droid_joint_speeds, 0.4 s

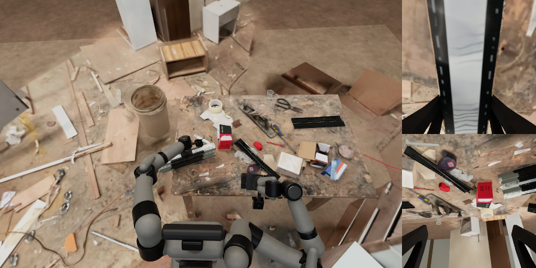R joints 49 79 110 -140 24 -66 -92, 274 -251 378, 54 2 -84, 1 100 3, 89. L joints -62 13 -69 -61 10 55 -54, 532 92 122, 2 -1 -100, -94 -34 -1, 45. Camera -117 -41 1350, 55 3 -84, 2 -100 -2

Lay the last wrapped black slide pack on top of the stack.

[0.00, 0.00, 0.00, 0.00, 0.00, 0.00, 0.00, 0.01, 0.11, -0.11, 0.05, 0.23, -0.12, -0.13, 0.00, 0.66]
